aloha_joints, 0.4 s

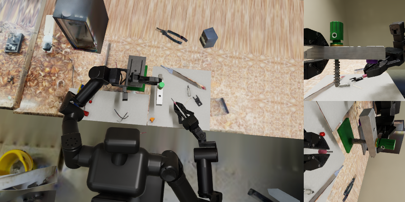R joints 49 -35 -42 -147 -40 21 34, 358 -246 106, 75 60 -27, 64 -76 10, 9. L joints -54 26 -44 -87 -25 -47 -31, 454 -130 199, 7 -99 -13, 6 14 -99, 26. Camera -20 -146 1445, 28 3 -96, 13 -99 0
[-0.946, 0.452, -0.769, -1.522, -0.445, -0.814, -0.540, 0.25, 0.853, -0.606, -0.734, -2.568, -0.707, 0.359, 0.588, 0.09]

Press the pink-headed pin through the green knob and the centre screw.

[-0.946, 0.452, -0.769, -1.522, -0.445, -0.814, -0.540, 0.00, 0.803, -0.648, -0.738, -2.478, -0.683, 0.224, 0.717, 0.00]
